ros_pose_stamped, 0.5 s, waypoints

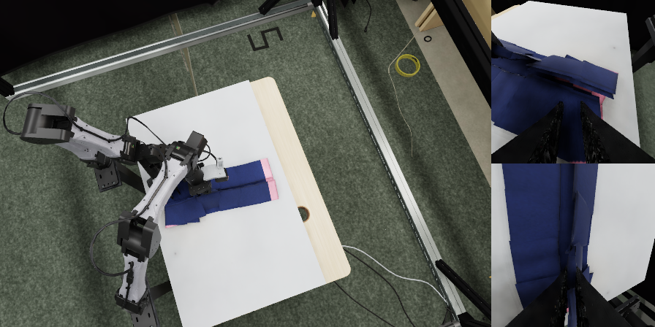R 327 13 72, 19 -39 -90, -6 -92 38, 11. L 213 47 31, 24 -76 -61, -95 -30 0, 26. Camera 383 -209 1218, 8 23 -97, 94 -33 0
right_pose: {position: {x: 0.3267, y: 0.0131, z: 0.0716}, orientation: {x: 0.975, y: -0.010, z: 0.102, w: 0.197}}
right_gripper: {position: 0.0115}
left_pose: {position: {x: 0.2127, y: 0.0473, z: 0.0305}, orientation: {x: 0.723, y: -0.529, z: 0.358, w: 0.262}}
left_gripper: {position: 0.0264}

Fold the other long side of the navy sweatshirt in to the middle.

right_pose: {position: {x: 0.3254, y: 0.0173, z: 0.0740}, orientation: {x: 0.969, y: -0.014, z: 0.113, w: 0.217}}
right_gripper: {position: 0.0402}
